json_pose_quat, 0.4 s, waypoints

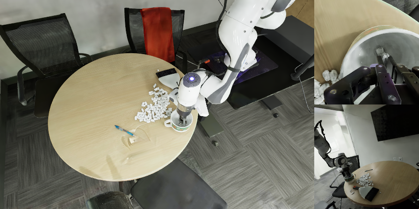R 549 236 52, -1 0 -100, 40 92 0, 12. Camera 864 583 897, -24 -50 -83, -90 43 0
{"arm": {"position": [0.549, 0.236, 0.052], "rotation": [0.002, -0.203, -0.979, 0.000], "gripper": 0.012}}

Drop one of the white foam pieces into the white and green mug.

{"arm": {"position": [0.547, 0.235, 0.051], "gripper": 0.000}}
